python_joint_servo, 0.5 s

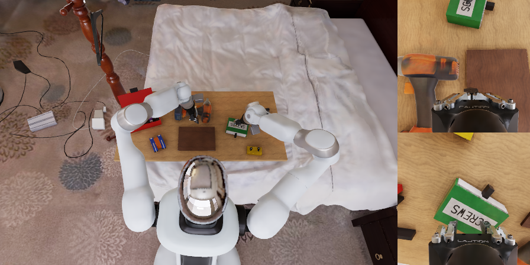R joints 50 48 -99 89 -53 37 -21, 618 -199 182, 40 14 -90, -34 94 0, 47. L joints -51 -75 106 -64 -70 24 53, 600 42 195, 1 -28 -96, -100 -6 0, 0. Camera -168 6 1376, 51 2 -86, 5 -100 1
right.servo_j([0.867, 0.834, -1.728, 1.559, -0.925, 0.637, -0.359])
right.gripper.move(0.047)
left.servo_j([-0.889, -1.301, 1.849, -1.124, -1.217, 0.417, 0.929])
left.gripper.move(0.000)

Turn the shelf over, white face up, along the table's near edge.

right.servo_j([0.865, 0.834, -1.730, 1.559, -0.923, 0.642, -0.356])
right.gripper.move(0.048)
left.servo_j([-0.840, -1.326, 1.869, -1.042, -1.195, 0.380, 0.950])
